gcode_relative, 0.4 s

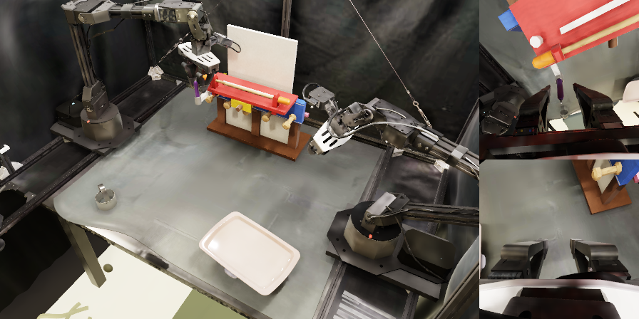R 64 -266 214, 18 55 -82, 96 -28 2, 29. L 112 128 252, 0 1 -100, -35 -94 -1, 41. Camera -682 -461 855, 64 36 -68, 49 -87 0

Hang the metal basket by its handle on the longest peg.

T1 G91 G1 X0.0 Y0.0 Z0.0 A0.0 B0.0 C0.0 S29.4
T2 G91 G1 X-43.7 Y20.6 Z3.0 A2.2 B1.5 C-8.8 S42.3
